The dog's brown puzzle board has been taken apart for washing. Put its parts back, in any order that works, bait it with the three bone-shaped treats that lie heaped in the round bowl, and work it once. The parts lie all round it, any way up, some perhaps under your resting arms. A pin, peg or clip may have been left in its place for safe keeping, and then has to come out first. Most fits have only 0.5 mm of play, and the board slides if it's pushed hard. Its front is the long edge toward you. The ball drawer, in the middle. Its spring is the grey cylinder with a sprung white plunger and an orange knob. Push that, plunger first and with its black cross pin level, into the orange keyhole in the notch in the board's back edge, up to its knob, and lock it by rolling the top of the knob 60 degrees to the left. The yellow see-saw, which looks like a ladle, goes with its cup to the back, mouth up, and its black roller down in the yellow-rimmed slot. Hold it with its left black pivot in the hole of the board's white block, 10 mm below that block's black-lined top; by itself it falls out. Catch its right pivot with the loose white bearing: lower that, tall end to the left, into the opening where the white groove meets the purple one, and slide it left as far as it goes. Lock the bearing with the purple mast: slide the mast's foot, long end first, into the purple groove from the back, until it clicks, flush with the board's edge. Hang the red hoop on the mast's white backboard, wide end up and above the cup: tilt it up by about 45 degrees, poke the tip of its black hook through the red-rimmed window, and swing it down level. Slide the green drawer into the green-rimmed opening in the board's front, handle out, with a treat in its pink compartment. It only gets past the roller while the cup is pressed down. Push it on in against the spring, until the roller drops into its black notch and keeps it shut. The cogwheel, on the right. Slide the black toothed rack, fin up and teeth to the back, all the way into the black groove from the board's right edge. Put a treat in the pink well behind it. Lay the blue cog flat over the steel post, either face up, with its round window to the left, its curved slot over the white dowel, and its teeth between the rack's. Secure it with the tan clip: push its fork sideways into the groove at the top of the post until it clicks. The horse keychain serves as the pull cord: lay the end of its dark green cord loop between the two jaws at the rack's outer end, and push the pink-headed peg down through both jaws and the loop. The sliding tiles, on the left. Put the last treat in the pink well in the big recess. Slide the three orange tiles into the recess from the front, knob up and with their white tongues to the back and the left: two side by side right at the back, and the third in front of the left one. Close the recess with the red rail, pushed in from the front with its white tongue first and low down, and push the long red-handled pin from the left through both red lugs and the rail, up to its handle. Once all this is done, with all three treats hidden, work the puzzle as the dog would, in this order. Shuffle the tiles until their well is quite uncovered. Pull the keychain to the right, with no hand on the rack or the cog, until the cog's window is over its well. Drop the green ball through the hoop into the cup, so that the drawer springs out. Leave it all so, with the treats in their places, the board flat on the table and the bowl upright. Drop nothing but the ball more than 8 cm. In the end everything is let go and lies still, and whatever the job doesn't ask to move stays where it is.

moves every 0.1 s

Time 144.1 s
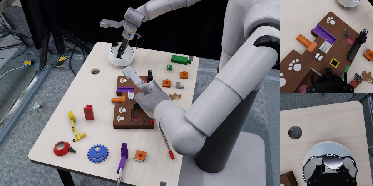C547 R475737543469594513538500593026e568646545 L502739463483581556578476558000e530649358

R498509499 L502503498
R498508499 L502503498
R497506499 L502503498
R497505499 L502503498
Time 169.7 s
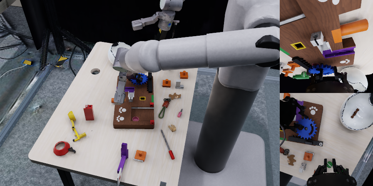C547 R520714521479598499482497598016e590622570 L494733494515587548404501528032e510626406

L500505500
L500505500
L500505500
L500503500
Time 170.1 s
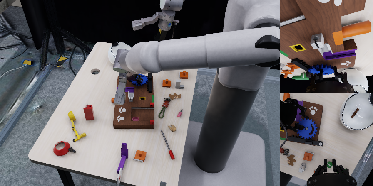C547 R520714521479598499482497598016e590622570 L494735494515587547404501528032e510627407

Le501504496
Le500504496
hold
hold
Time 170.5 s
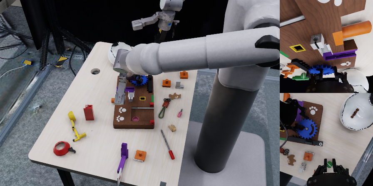C547 R520714521479598499482497598016e590622570 L494735494515587547404501528032e510628406

hold
L500501499500499500505
L500502499
L500503500
L500503500
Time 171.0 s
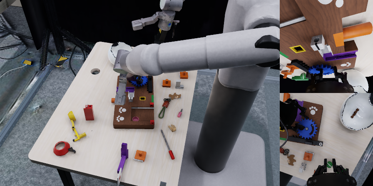C547 R520714521479598499482497598016e590622570 L494736494515587547404501527032e511629406

L500503500
L500503500
L500503500
L500504499e502507497
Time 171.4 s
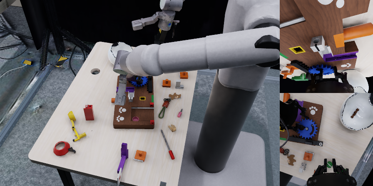C547 R520714521479598499482497598016e590622570 L494736494515587547404501528032e511630406

L500505499e502508497
L500505500
L500502500
hold
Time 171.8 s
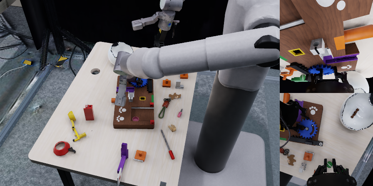C547 R520714521479598499482497598016e590622570 L494737494515587547404501527032e512632406

hold
hold
L500501500501500500514
L500501500501500500506
hold
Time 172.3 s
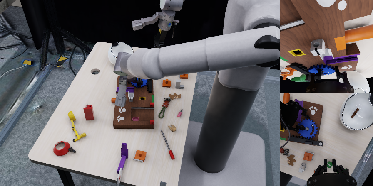C547 R520714521479598499482497598016e590622570 L494738494515586548404501527040e512632406

hold
hold
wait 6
L500497500
L500494500
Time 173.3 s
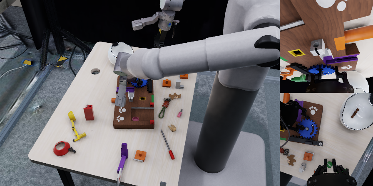C547 R520714521479598499482497598016e590622570 L494737494515586548404501527038e511631405

L500491500
L500489500
L499482497
L498475494
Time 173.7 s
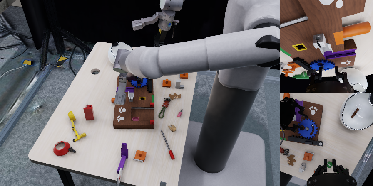C547 R520714521479598499482497598016e590622570 L494732493515586548404501527038e510628403

L497482496
L499492499
L502499500
hold
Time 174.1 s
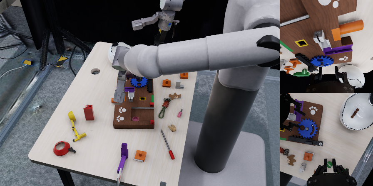C547 R520714521479598499482497598016e591621570 L493729492515586548404501527038e509626399

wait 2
R506496508499501503500 L509497488500496500500
R513493516498502507500 L517495476500492500500
R518493522498503509500 L523493469500491499500
R514497515499502505500 L516494481500495499500
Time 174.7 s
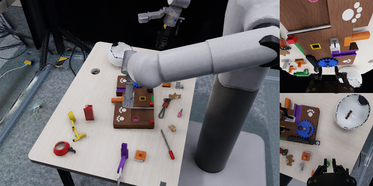C547 R523711526469595497484498599016e601617573 L499728483509587549402501517038e508624388

R516500515499502504500 L516495482500495499495
R515499516498502507500 L518494477500492500495
R520500521498503507500 L524495469500491499500
R515501514499502504500 L517497481500494499500
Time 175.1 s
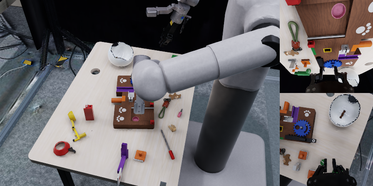C547 R528710532460591495487499599016e612611574 L505726474504587550400501507033e509623377

R516503515499502504500 L517499481500494499500
R516504516498502507500 L519498476500492500500
R521507522499504507500 L525499468500491499500
R516506514499502504500 L518500480500495499500
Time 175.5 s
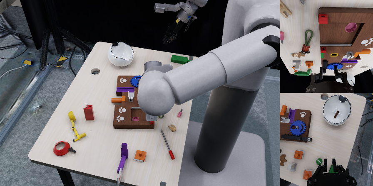C547 R533711538450587495490500599016e619606573 L512725465498587550400500496033e512623366

R510504505 L518502480500494499500
R503502502 L519502475500492500500
L526504469500491498500
L518503480500494498500
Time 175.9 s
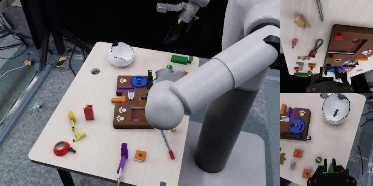C547 R534711538450586494490501599016e621604573 L518725456493587549401500485033e517624357

L518504480500494499495e514507480
L519505475500492500495
L525508469500491499500
L517505481500494499500
